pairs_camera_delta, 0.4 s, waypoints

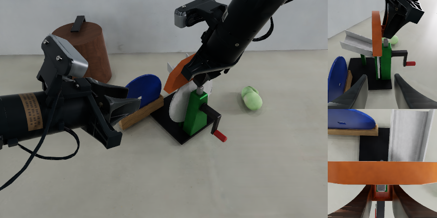R 80 -66 447, -23 44 87, 75 -48 45, 22. L -62 -17 370, 73 -17 66, 63 55 -55, 29. Camera 451, -1 -69 -72

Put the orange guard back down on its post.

R: position x=+2 y=+6 z=+5 rotation rx=-0.9 ry=+0.4 rz=-0.2 grip=-22 | L: position x=+1 y=+0 z=-1 rotation rx=-0.2 ry=+0.4 rz=+0.7 grip=+1
